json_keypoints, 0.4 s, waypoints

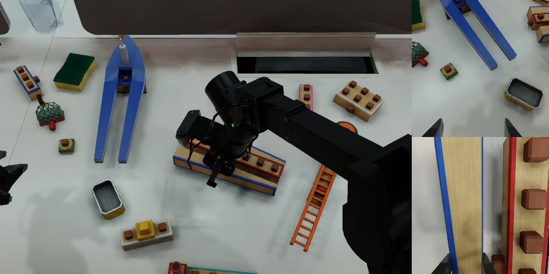R 398 -22 44, 9 24 -97, 92 -39 -1, 24. L 307 320 188, 67 -37 -64, -48 -88 0, 47. Camera -3 -8 719, 57 2 -82, 3 -100 0
{"right": {"points": [387.7, -50.4, 160.5, 378.0, -13.4, 44.6, 418.8, -30.6, 44.1]}, "left": {"points": [226.4, 363.7, 265.0, 291.3, 290.2, 188.1, 323.4, 348.9, 188.3]}}

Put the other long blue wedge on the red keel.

{"right": {"points": [388.2, -50.1, 164.1, 391.0, -17.1, 48.3, 409.5, -24.8, 48.3]}, "left": {"points": [226.1, 366.7, 265.6, 291.0, 292.7, 189.1, 322.7, 352.2, 188.1]}}
